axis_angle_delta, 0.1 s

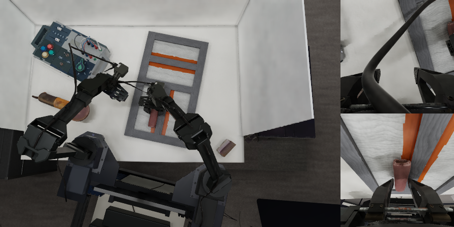R 249 46 36, -34 0 -94, 1 -100 -1, 38. L 280 228 154, -2 1 -100, -35 -94 0, 56. Camera 85 -73 1202, 15 3 -99, 22 -98 0

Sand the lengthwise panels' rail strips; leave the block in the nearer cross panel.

right position: 2.2 -0.2 -0.4; rotation: -0.42 0.72 0.55 0.5; gripper: 0.0
left position: 0.0 0.0 0.0; gripper: 5.7
